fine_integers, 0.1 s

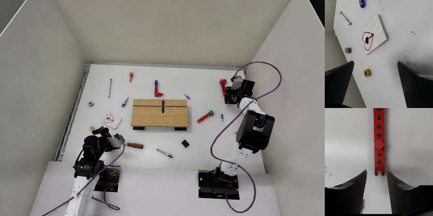R 471 -404 57, 69 7 -72, 9 -100 -1, 40. L 208 298 63, 85 -20 -48, -52 -43 -74, 85. Camera -108 -23 984, 47 2 -88, 5 -100 0
47136,-40392,5747,-28753,-1241,-11566,3956,20766,29806,6324,-19768,13962,-13217,8520

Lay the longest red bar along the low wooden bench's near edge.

47347,-40488,6152,-28679,-1353,-11864,3907,20771,29805,6334,-19766,13960,-13222,8520
